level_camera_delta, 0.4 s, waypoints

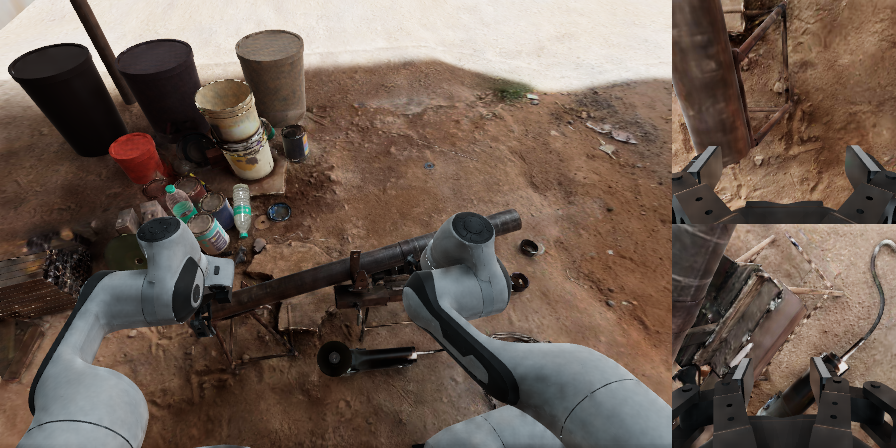R 191 800 447, -8 98 20, 73 20 -65, 41. L -315 792 376, -2 100 0, 10 0 -100, 85. Camera 1098, -2 77 63, 100 3 0

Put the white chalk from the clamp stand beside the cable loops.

R483510515517446501501
